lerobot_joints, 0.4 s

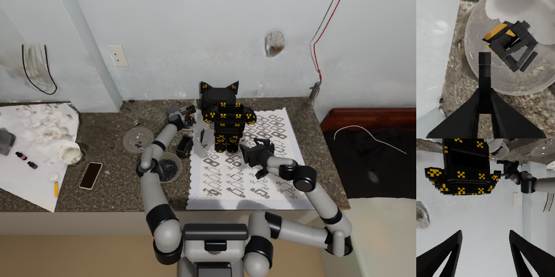R joints 30 93 114 -135 -9 -55 -38, 333 -140 396, 83 42 -38, -43 90 6, 62. L joints -71 20 -60 -54 8 38 -33, 691 186 117, 61 4 -79, -73 -37 -58, 13. Camera -121 22 1140, 54 -1 -84, -1 -100 0
{"right_j1.pos": 30.5, "right_j2.pos": 92.6, "right_j3.pos": 114.3, "right_j4.pos": -135.2, "right_j5.pos": -9.0, "right_j6.pos": -54.7, "right_j7.pos": -38.2, "right_grip.pos": 69, "left_j1.pos": -70.7, "left_j2.pos": 20.1, "left_j3.pos": -59.8, "left_j4.pos": -53.7, "left_j5.pos": 7.9, "left_j6.pos": 37.8, "left_j7.pos": -32.6, "left_grip.pos": 15}

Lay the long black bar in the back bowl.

{"right_j1.pos": 33.0, "right_j2.pos": 83.4, "right_j3.pos": 123.3, "right_j4.pos": -134.8, "right_j5.pos": 9.5, "right_j6.pos": -53.4, "right_j7.pos": -63.4, "right_grip.pos": 86, "left_j1.pos": -61.5, "left_j2.pos": 1.8, "left_j3.pos": -35.0, "left_j4.pos": -32.6, "left_j5.pos": -17.5, "left_j6.pos": 36.1, "left_j7.pos": -21.8, "left_grip.pos": 0}
